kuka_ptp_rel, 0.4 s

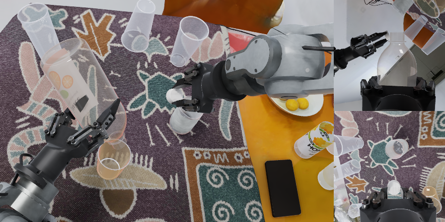R joints 50 67 -115 99 -105 27 1, 535 -55 201, 37 21 -91, -93 5 -37, 31. L joints 67 -57 -6 -89 112 12 -32, 500 104 241, 77 -62 14, 54 53 -66, 81. Camera 153 202 845, 45 -30 -84, -14 -95 27

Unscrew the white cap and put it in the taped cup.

R: PTP_REL {A1 -1.95, A2 3.25, A3 -2.06, A4 -9.39, A5 9.58, A6 3.09, A7 7.33}
R: GRIP(13.6)
L: PTP_REL {A1 -1.96, A2 1.27, A3 3.04, A4 1.15, A5 13.50, A6 6.90, A7 0.36}
L: GRIP(70.7)
